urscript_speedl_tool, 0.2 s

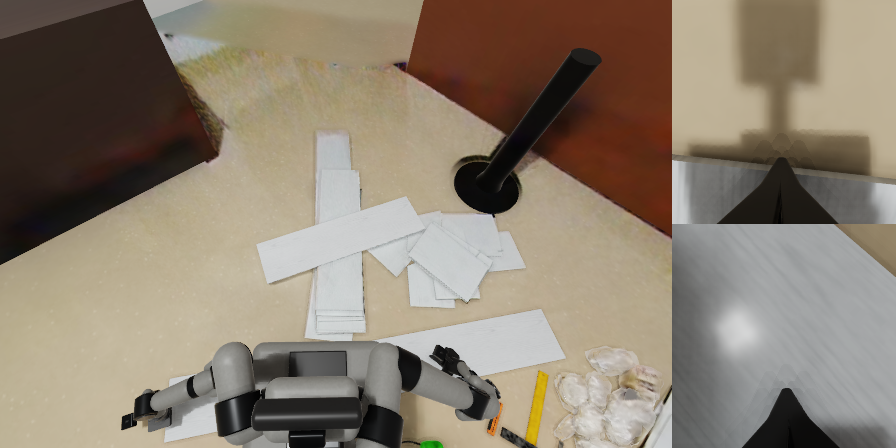R 421 1311 118, -54 77 35, 55 0 84, 0. L -606 1311 -72, -22 97 -7, -28 1 96, 0. Camera 1331, 2 87 49, 100 -2 0

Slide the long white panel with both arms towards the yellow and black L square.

speedl(in_tool([-0.021, 0.023, -0.018, -0.10, -0.07, 0.09]), a=5) # right
rq_move(255) # right
speedl(in_tool([-0.043, -0.006, -0.007, -0.01, 0.00, -0.05]), a=5) # left
rq_move(255) # left
